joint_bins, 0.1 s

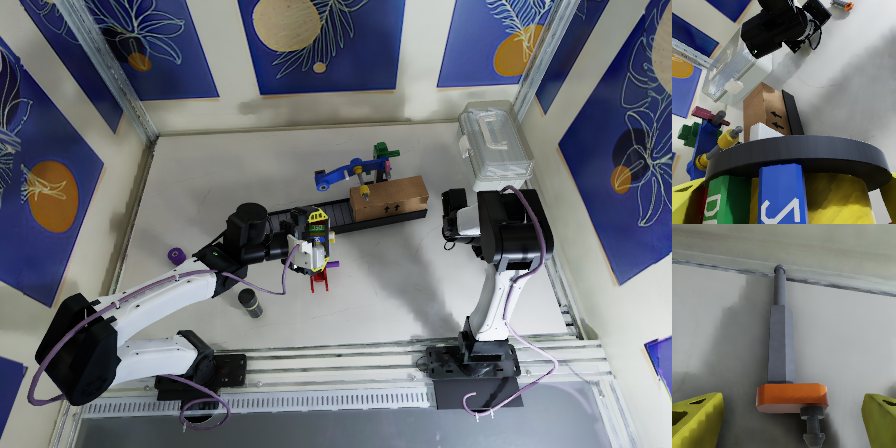R joints 0 108 44 -7 53 68, 316 -443 19, 18 -81 -56, -98 -21 0, 70. L joints -40 67 35 8 26 61, 233 15 201, 34 -86 -37, -71 2 -70, 83. Camera -196 -23 941, 53 1 -85, -3 -100 -3

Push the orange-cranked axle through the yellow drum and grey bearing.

128 128 128 129 128 127 190 128 128 128 128 128 128 199
